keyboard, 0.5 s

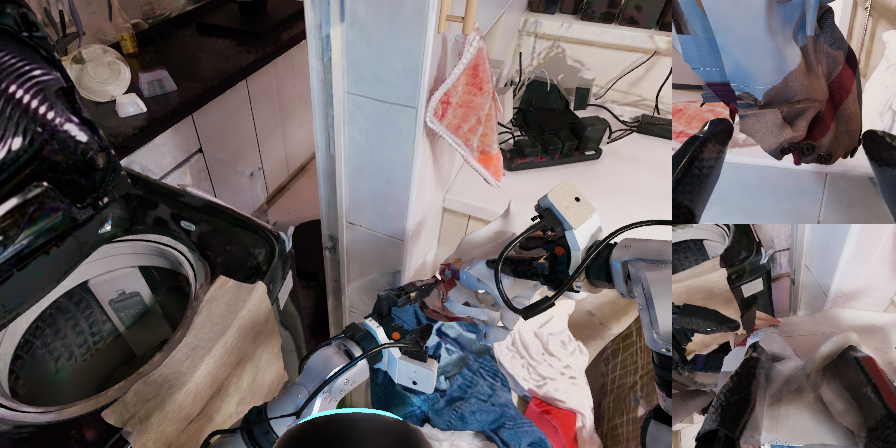R 206 418 381, -55 54 64, 76 2 64, 38. L 111 520 373, 79 11 60, 2 98 -21, 76. Camera 700, -2 68 73, 100 4 0

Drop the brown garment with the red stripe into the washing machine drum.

R> x38 L> d9 f1 w7
